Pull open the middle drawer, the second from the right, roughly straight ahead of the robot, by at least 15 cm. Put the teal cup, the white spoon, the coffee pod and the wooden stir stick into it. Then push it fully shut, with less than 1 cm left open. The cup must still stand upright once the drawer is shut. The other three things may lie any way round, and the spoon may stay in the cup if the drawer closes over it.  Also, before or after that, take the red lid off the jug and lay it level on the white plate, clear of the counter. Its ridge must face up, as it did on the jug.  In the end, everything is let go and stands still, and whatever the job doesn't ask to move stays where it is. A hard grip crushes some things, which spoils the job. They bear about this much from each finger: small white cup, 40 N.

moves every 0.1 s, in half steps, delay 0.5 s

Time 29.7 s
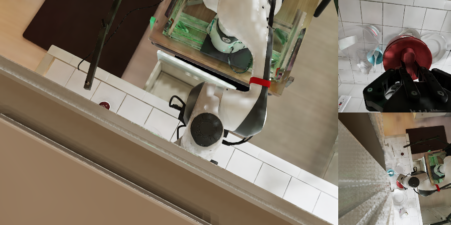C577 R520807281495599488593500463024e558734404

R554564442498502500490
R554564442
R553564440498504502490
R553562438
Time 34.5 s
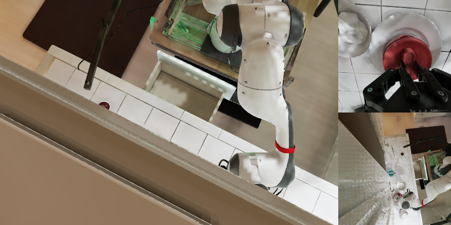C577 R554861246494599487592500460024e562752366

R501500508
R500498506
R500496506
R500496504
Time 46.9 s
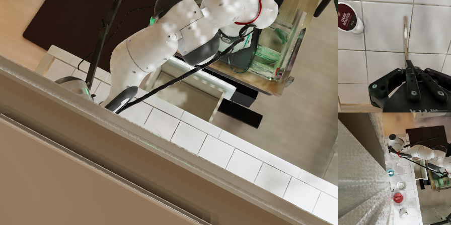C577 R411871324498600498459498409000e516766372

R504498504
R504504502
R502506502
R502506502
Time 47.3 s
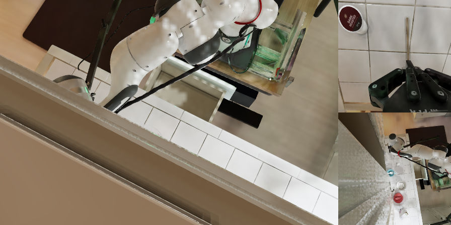C577 R412869325500600499459499409000e516766372

hold
hold
hold
hold
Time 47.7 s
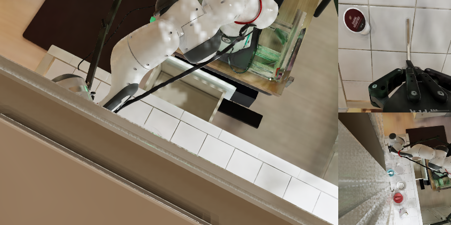C577 R412868325500600500459500409000e516765373

hold
hold
hold
hold
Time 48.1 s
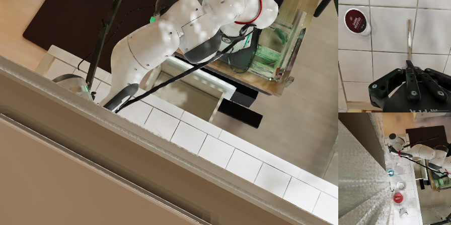C577 R413868326501600500459500409000e517765373

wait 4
R498504494500496500528
R493508487500492500528
R493508489500492500526
R491508489500494500517
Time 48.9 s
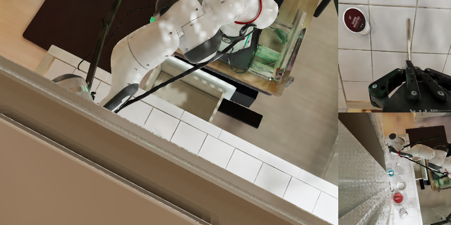C577 R412868326500600500459500409000e517765373

R491508491500494500508
R489508493
R489528493
R489550493
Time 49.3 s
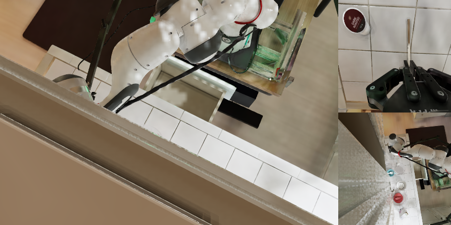C577 R413868325500600500459500409015e517765373

R489560493
R490564495
R492550495
R492536495
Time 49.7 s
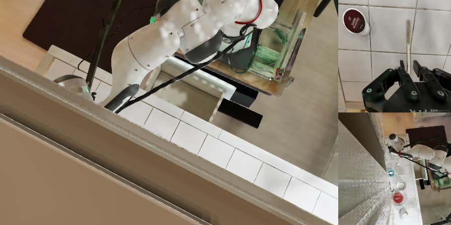C577 R413868325500600500460500408028e517765372

R492524495
R494520494
R494516494
R494514494
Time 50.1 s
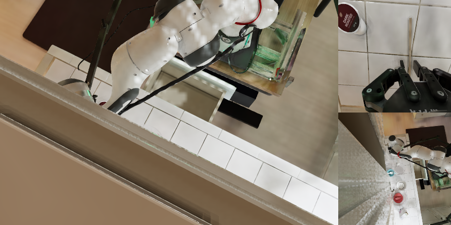C577 R413876325499600502461501408028e516768371

R493514493496498496472
R493512493496500496472
R494510494496500498474
R494510496498500498484
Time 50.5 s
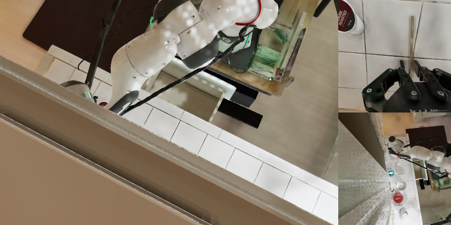C577 R412878325499600502461502408028e515769370

R496510498500500498493
R498508498
R498508498
R500508498
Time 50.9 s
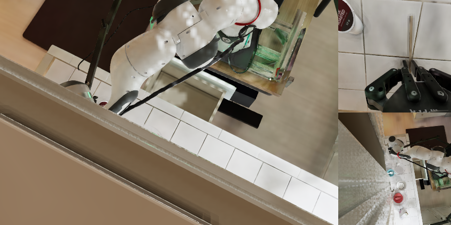C577 R412878324499600501462501408011e515769370

R502508500
R504508500
R504508502
R504508502
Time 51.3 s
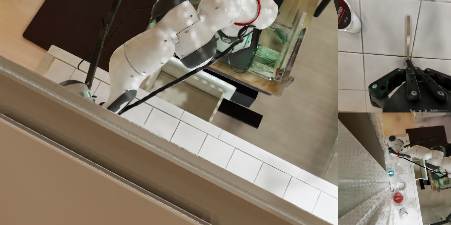C577 R411878324500600500462500408000e514770371

R504494502
R504478502
R504458502
R504440502
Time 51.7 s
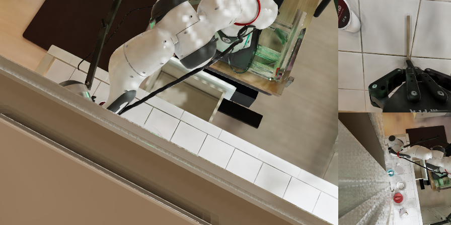C577 R411878324500600500462500408000e514770371

R504432502
R506428506
R509438509
R511450511
R511460513
R511466513
R509472511
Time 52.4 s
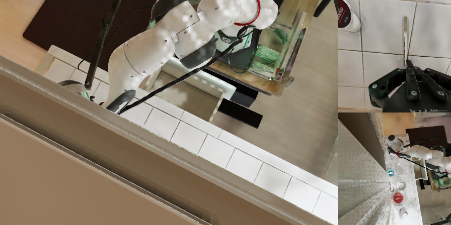C577 R410875323500600499462499407000e514770371

R509480507
R508490505
R508500503
R508506501
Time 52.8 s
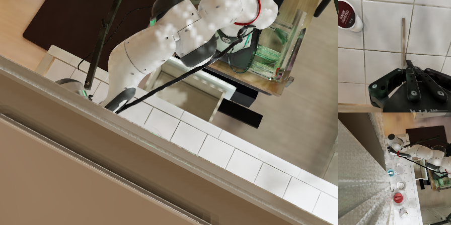C577 R410871323501600499462499407000e514768371

R506506502
hold
hold
R494498498
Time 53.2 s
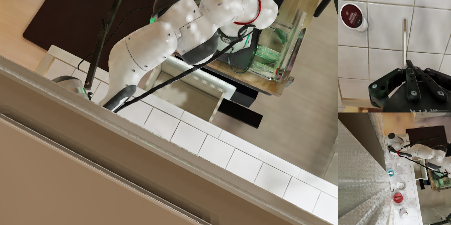C577 R411868324501600500462500407000e515767372

R494498498
R494500498
R496502498
R496502498
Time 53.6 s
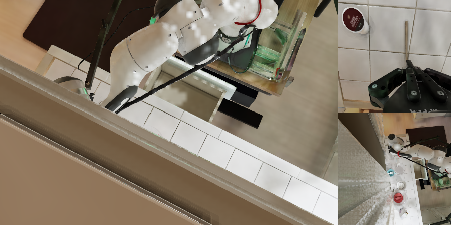C577 R412869324501600501462501408000e516766372

hold
hold
hold
R496508498498494500528
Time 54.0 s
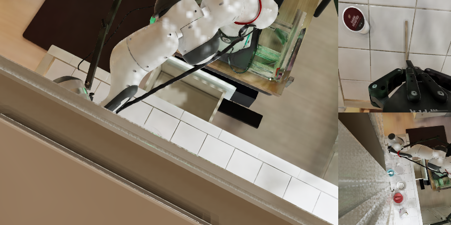C577 R412868324501600501461501408000e516766372

R492516499498488500528
R494514498498488500526
R494512496500490500517
R494510496500494500508
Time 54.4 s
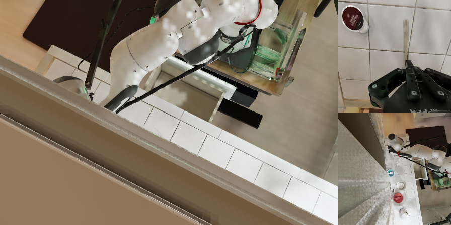C577 R412868324500600501461501408000e516766372

R494508496
R494526496
R494538496
R494548498
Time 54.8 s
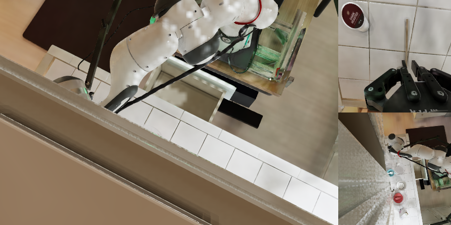C577 R411869324500600501464500407024e516766372

R494540498
R494536498
R494528496
R494526496
R494524496
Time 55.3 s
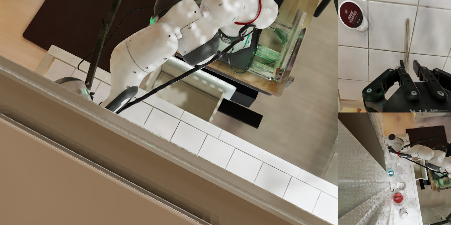C577 R411871324499600501464501407028e515767372

R494522496
R494522496
R494520494496496498500
R494520494496498498500
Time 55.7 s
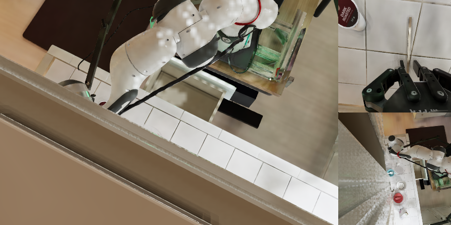C577 R412876324499600502465502406028e515769371

R494518494496498496500
R496514494
R494510494496498498500
R493508493
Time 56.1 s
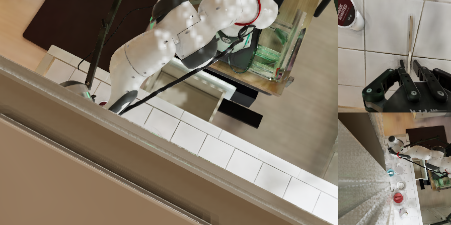C577 R411878325499600502465502406028e514770370

R493508493
R495510492
R495508492
R496508494
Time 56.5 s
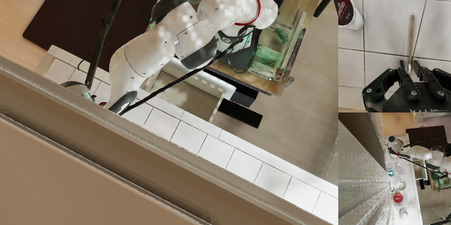C577 R411879325499600502465502406028e514770370

R496508494
R496508494
R496508494
R498508496
R498508498
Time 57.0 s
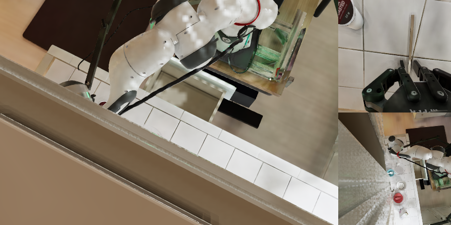C577 R411879325500600501466501406028e514770370

R500508500
R500508500
R500508500
R500508500
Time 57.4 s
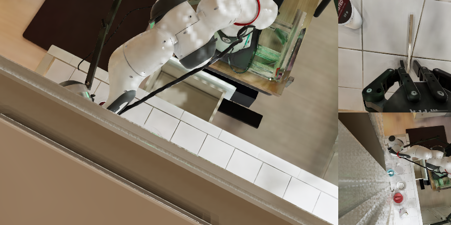C577 R411879324500600500466500406028e513770371

R500508500
R500508502
R500508502
R500508502
R500506502
R500504502
R500504502500500498472
R500504502500500498472
R500504502500500498474
R504500504500500498484
R504498502500500498493
R504498502502500498495
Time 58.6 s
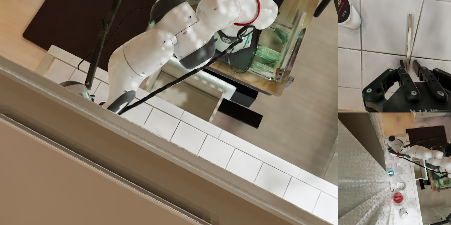C577 R411879324499600500466500406027e513771370

R504498504502500498495
R504498504502500498495
R504498504
R504498504
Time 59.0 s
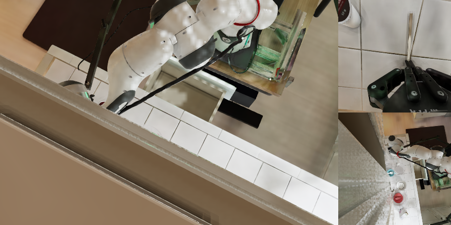C577 R410879324500600500466500406005e513771371

R504498504
R504498504
R504498504
R504498504
R504498504
R504498504
R504498504
R504498502
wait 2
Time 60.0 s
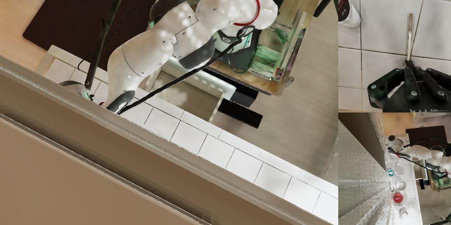C577 R410879324500600500466500406005e513771371

hold
hold
R502484502
R502468502
